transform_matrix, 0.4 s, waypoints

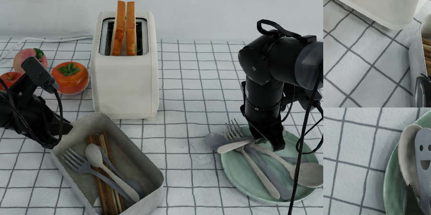R 456 -174 39, 21 -19 -96, -96 -23 -16, 24. L 452 199 56, 41 -53 -74, -79 -62 1, 2. Camera 12 30 520, 73 -2 -68, -1 -100 2
right matrix: 0.186 -0.960 0.208 0.456 -0.954 -0.227 -0.194 -0.174 0.234 -0.162 -0.959 0.039; gripper: 0.024
left matrix: 0.461 -0.788 0.409 0.452 -0.579 -0.616 -0.534 0.199 0.672 0.009 -0.741 0.056; gripper: 0.002

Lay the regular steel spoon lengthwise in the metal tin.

right matrix: 0.186 -0.955 0.230 0.457 -0.954 -0.231 -0.189 -0.175 0.234 -0.184 -0.955 0.038
left matrix: 0.451 -0.795 0.406 0.452 -0.592 -0.607 -0.531 0.200 0.668 -0.001 -0.744 0.056; gripper: 0.000
